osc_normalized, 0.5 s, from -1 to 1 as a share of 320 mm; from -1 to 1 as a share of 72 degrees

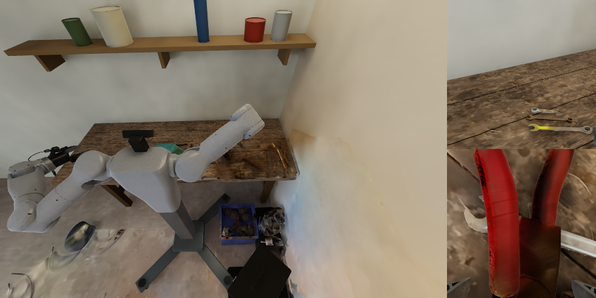R 350 -341 40, 24 19 -95, 63 -78 1, 55. L 248 505 215, 84 -47 -26, -48 -88 3, 83. Camera -399 -332 942, 65 0 -76, -1 -100 -2

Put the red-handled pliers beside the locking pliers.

[0.003, 0.000, -0.007, 0.000, 0.000, 0.000, -0.36, 0.000, 0.000, 0.000, 0.000, 0.000, 0.000, -1.00]
